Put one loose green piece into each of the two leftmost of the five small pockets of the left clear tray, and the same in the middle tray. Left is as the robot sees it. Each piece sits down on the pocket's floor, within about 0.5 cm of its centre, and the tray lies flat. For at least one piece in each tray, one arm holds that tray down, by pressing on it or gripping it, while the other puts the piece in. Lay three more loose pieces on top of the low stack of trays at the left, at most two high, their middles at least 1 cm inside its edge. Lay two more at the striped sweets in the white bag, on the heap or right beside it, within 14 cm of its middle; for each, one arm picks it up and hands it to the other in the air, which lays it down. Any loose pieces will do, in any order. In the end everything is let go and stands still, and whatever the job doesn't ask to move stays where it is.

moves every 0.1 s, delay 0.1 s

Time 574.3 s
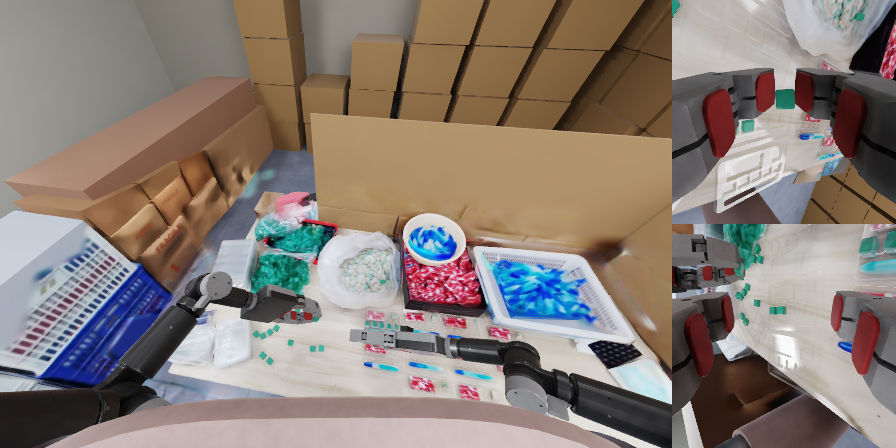C546 R525701312426562526565576504106e639612245 L484709334565575514574434514021e411617261 E500547

hold
hold
R497503502e495503499
R488508507500501499500e484510501
R474513514500502500500e470517504
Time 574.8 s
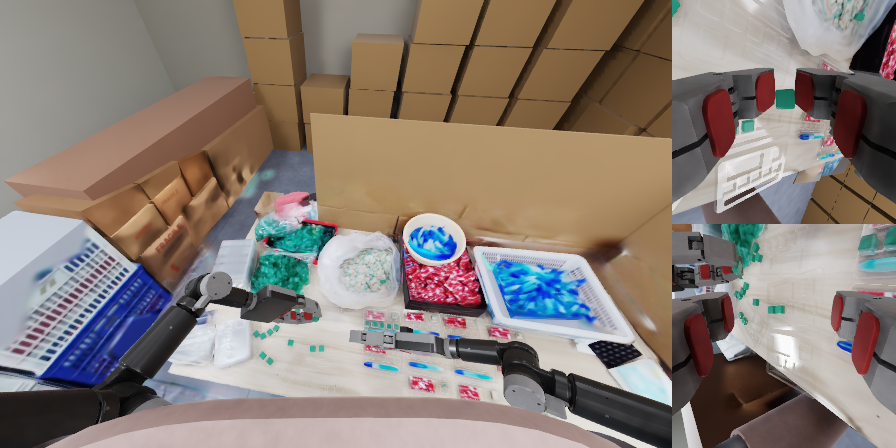C546 R525703312427563527566575503106e637613245 L484709334565575514574434514021e411617261 E500547

R460516517501502500500e457521507
R450514517e448520509
R439510514e441517512
R435503512499499501500e441511514
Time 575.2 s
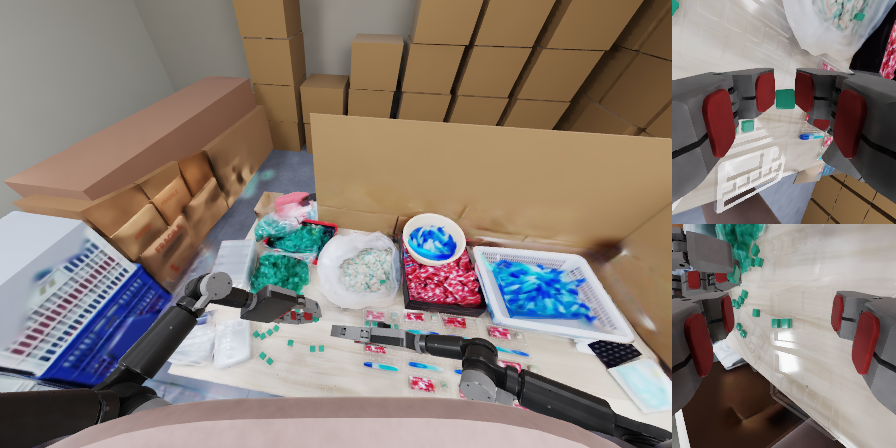C546 R507710319428564529567575502106e619621247 L484709334565575514574434514021e411617261 E500547

R438497507e446504513
R449493504500498501500e458500510
R468494501e474499506
R487496501e490499502
